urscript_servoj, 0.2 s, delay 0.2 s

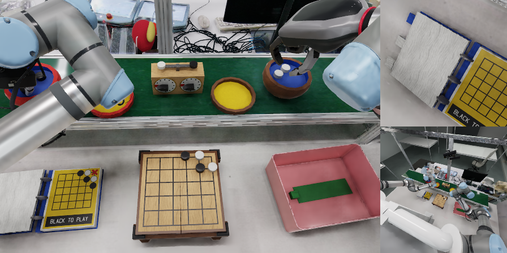R joints 67 -43 115 -256 -108 -106, 626 -317 190, -11 23 -97, 91 41 0, 31, tips -35 107 201, -34 153 202, -24 122 123, -45 121 109, -64 116 91. L joints -53 -154 -67 102 69 68, 685 390 64, 5 -15 -99, 72 69 -7, 27, tips 40 108 195, 36 150 197, 26 121 120, 47 120 105, 66 113 87. Camera 194 -24 623, 52 -8 -85, -7 -100 5
servoj([1.1756, -0.7445, 2.0088, -4.4689, -1.8826, -1.8468]) # right
rq_move(173) # right
set_thumb([-0.035, 0.107, 0.201]) # right
set_index([-0.034, 0.153, 0.202]) # right
set_middle([-0.024, 0.122, 0.123]) # right
set_ring([-0.045, 0.121, 0.109]) # right
set_little([-0.064, 0.116, 0.091]) # right
servoj([-0.9298, -2.6941, -1.1780, 1.7780, 1.2126, 1.1839]) # left
rq_move(184) # left
set_thumb([0.040, 0.108, 0.195]) # left
set_index([0.036, 0.150, 0.197]) # left
set_middle([0.026, 0.121, 0.120]) # left
set_ring([0.047, 0.120, 0.105]) # left
set_little([0.066, 0.113, 0.087]) # left

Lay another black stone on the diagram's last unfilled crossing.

rq_move(150) # right
set_thumb([-0.036, 0.108, 0.200]) # right
servoj([-0.9452, -2.7088, -1.2150, 1.8081, 1.2235, 1.2177]) # left
rq_move(255) # left
